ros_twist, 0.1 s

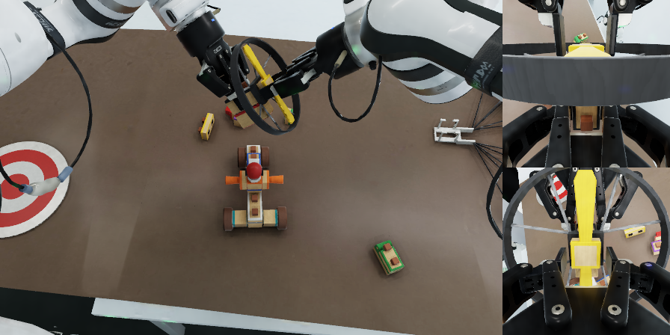R 464 24 318, -2 75 -66, 89 -29 -36, 48. L 463 71 279, -46 -61 -65, -89 30 36, 32. Camera -7 8 859, 49 6 -87, 10 -99 -1

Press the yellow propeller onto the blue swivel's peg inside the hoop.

right_twist: {linear: {x: 0.001, y: -0.103, z: 0.074}, angular: {x: 0.00, y: 0.00, z: 0.00}}
right_gripper: {position: 0.048}
left_twist: {linear: {x: 0.000, y: 0.000, z: 0.000}, angular: {x: 0.00, y: 0.00, z: 0.00}}
left_gripper: {position: 0.000}
